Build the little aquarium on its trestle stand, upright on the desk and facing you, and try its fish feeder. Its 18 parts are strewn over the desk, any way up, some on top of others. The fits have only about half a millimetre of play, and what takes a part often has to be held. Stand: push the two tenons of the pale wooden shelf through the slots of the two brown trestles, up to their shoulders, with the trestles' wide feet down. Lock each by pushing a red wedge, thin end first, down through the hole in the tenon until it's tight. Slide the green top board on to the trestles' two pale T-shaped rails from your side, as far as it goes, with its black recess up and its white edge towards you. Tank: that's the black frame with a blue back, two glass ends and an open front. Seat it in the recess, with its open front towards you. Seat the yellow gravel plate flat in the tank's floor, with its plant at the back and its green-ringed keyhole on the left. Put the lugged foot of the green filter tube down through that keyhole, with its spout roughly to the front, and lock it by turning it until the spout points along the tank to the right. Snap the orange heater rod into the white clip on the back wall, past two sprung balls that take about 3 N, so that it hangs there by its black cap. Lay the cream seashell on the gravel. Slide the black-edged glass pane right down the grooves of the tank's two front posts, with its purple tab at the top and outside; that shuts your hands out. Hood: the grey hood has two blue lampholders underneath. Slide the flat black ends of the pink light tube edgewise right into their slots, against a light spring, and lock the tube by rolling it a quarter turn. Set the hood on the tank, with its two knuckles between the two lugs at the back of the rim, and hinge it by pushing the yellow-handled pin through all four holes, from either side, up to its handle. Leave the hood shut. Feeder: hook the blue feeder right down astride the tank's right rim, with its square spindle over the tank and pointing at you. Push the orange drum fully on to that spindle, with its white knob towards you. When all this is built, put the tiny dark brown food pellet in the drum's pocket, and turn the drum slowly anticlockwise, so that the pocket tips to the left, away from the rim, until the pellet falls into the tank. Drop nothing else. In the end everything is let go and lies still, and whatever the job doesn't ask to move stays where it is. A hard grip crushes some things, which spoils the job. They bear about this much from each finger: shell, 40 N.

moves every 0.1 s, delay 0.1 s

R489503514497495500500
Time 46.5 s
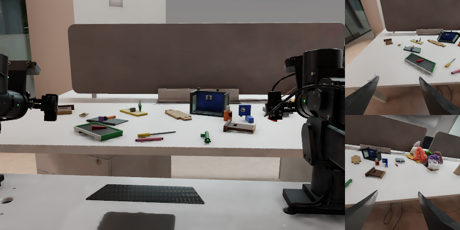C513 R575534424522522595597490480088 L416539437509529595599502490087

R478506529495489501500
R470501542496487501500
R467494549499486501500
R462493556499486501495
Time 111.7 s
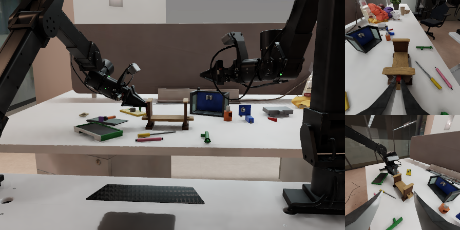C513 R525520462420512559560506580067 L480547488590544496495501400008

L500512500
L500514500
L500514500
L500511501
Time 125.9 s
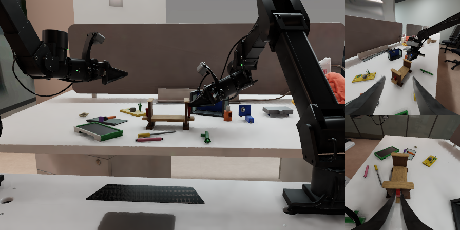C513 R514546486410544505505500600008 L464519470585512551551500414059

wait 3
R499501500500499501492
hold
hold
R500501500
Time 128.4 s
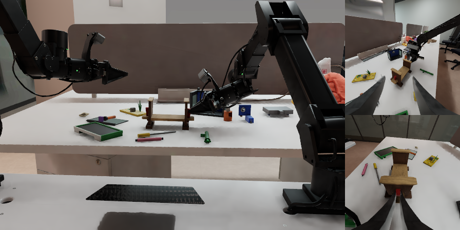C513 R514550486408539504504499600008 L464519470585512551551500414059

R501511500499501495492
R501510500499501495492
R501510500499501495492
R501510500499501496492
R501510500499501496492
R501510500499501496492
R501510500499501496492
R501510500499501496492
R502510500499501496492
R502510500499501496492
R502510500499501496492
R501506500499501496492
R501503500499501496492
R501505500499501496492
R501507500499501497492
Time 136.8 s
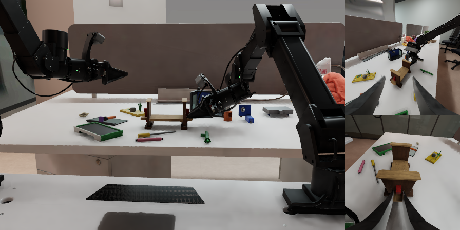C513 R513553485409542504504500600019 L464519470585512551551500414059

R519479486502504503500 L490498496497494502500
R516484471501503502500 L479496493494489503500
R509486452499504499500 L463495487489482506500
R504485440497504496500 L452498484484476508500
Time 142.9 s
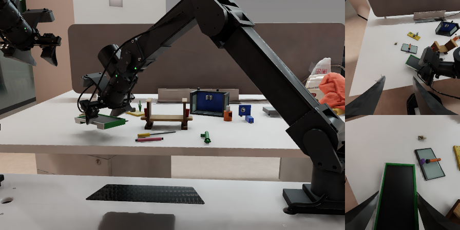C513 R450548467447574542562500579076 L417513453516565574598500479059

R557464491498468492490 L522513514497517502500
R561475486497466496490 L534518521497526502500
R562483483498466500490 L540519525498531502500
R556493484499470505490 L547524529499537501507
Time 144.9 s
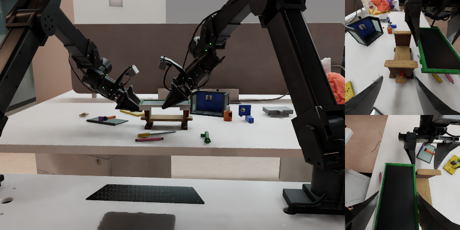C513 R494541467429570502503500600076 L477549489585552499499501400069

L502497496
L502497496
L502497496
L502498496
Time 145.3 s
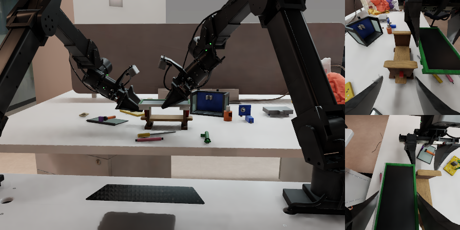C513 R494541467428570502503500600076 L477549489586552499498501400069

L502498497
L501499498
hold
hold
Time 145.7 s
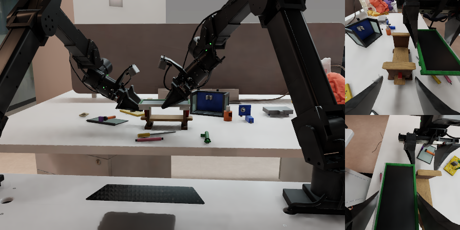C513 R494541467428570502503500600076 L478548488586551498497500400069

hold
L503502499
L506504499
L509505500
L508505501
L506504501
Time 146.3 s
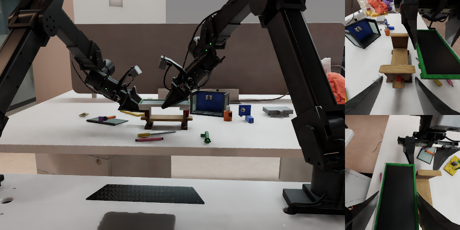C513 R494541467428570502503500600076 L480550488587550497496501400069

L505504502
L505505502
L505505502
L504504502
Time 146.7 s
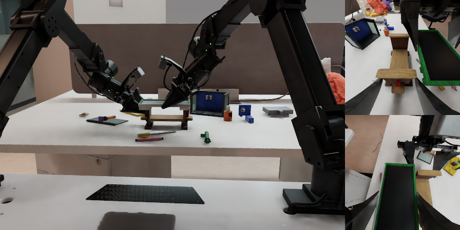C513 R494541467428570502503500600076 L482551488587550497496500400069

L502504502
L500503502500499501460
L499503502500499502460
L499502502500499502460
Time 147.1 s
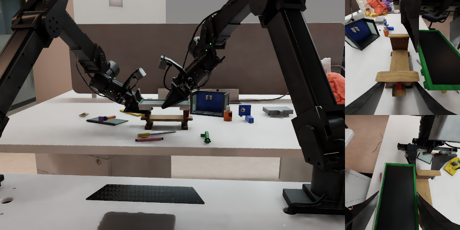C513 R494541467428570502503500600076 L483551488587549497496500400056

L499502502500499502460
L499502502500499502460
L499502502500499501460
L499502502
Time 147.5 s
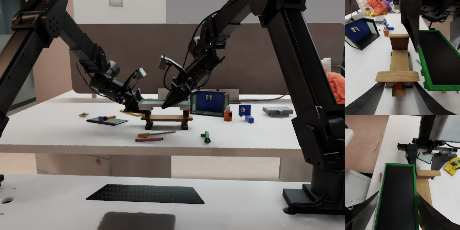C513 R494541467428570502503500600076 L483551488587550496496500400056

L499502502
L498502502
L499502502
L499502501
L499502501
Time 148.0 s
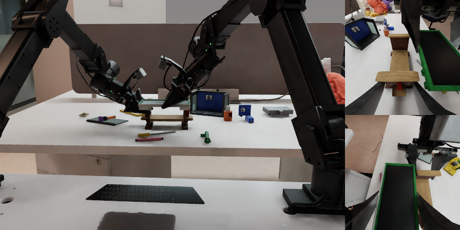C513 R494541467428570502503500600076 L483551488587550497496500400056

L499502500
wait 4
R502500502
R504500503500499501490
R503501504
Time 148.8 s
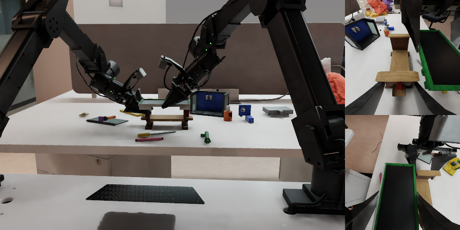C513 R494541468428569502503500600076 L483551488587549497496500400056

R502501503
R500501502
R500500502
R500501503
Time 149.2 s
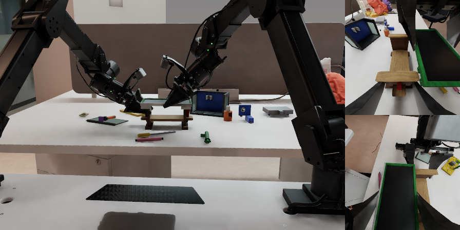C513 R495541469428569502502500600076 L483551488587549497496500400056

R500501503
R501501503
R501500504
R502501505
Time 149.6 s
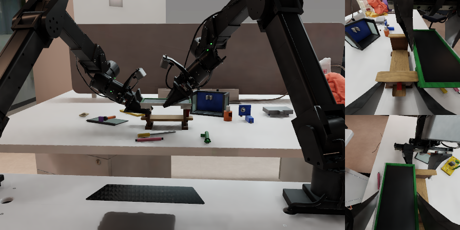C513 R495541470428569501502501600076 L483551488587549497496500400056

R502501505
R502500506
R502500507
R502500509
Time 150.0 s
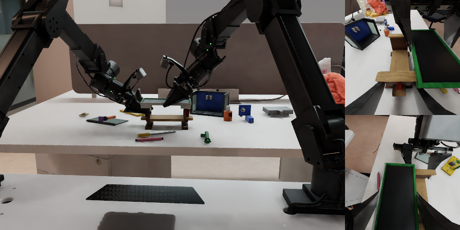C513 R495541471428569499501502600076 L483551488587549497496500400056

R502500511
R502501511
R502501510504500499490
R502501510504500499490
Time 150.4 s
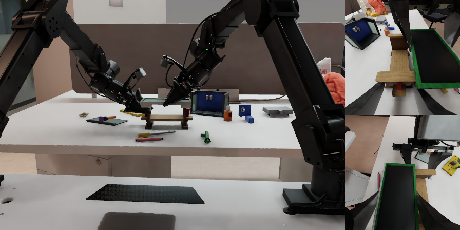C513 R495541471428569498501504600076 L483551488587550497497500400056

R502501509504501499490
R502501509505501500490
R502502509505501500490
R502501509504501499490
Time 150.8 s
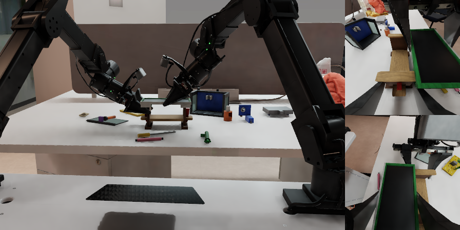C513 R494541472427568498501504600076 L483551488587550498497500400056

R503501508504501499490
R503501507504501498490
R503501507504501498490
R503501506503501499490
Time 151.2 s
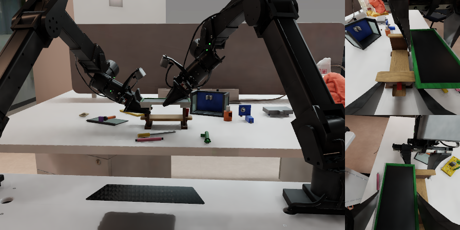C513 R494541472427568498501503600076 L483551489587550498497501400056

R503501506
R502500505
R503500505 L501500498
R503501505 L501500498
R503500505 L502500498
R503500505 L501500498
R503500505 L501500498
R503501505 L502500498
R503500505 L502500498
R503500505 L501500498
R503500504 L502500498
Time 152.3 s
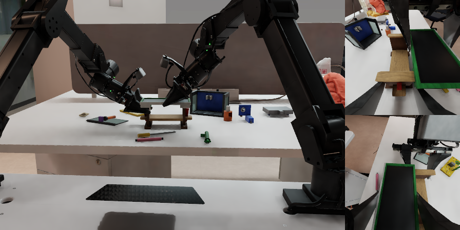C513 R494541473427568499501502600076 L483551489587550499498501400056

R503500504 L502500498
R503500504 L502500498
R503500503 L502500497
R502500502 L502500497
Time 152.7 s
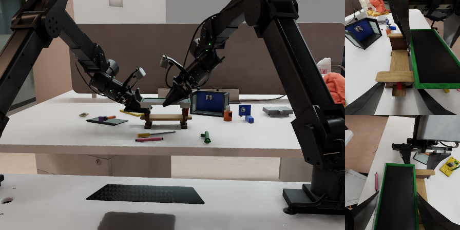C513 R494541473427568500501501600076 L483551489586550499498502400056

R502500502 L502500497
R502500502 L502500497
R502500502 L502500497
R502500502 L501500497
R502500502 L502500497
R502500502 L502500497
R502500502 L501500497
R502501502 L501500497
R503500503 L502500497
R503500504 L501500497
R503500506 L501500497
R503500507 L502500497
R503500506501501499514 L502500497
R503501506502501499510 L502500497
R503501506502501499509 L502500497
